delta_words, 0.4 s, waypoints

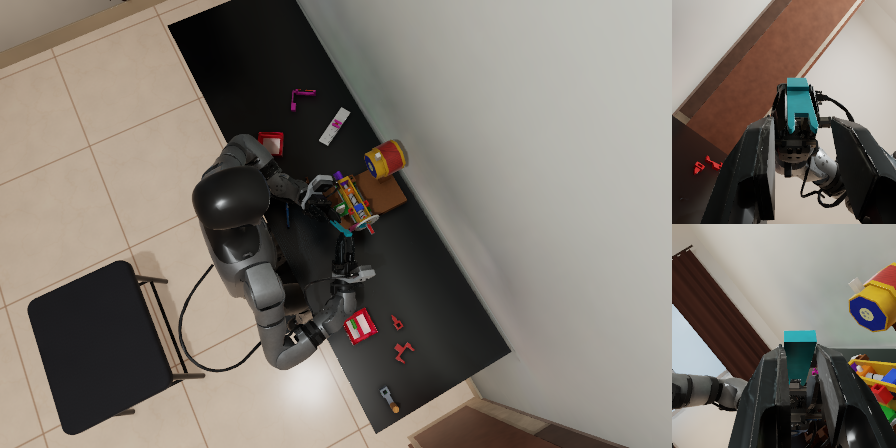R 23 1043 267, 4 -35 94, 77 61 20, 17. L -11 1070 317, 57 -49 -66, -76 -62 -20, 34. Camera 1257, 0 96 28, 100 0 0

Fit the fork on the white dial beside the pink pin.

R right 0 close 17 L right 9 up 9 near 13 tipaway 0 close 2
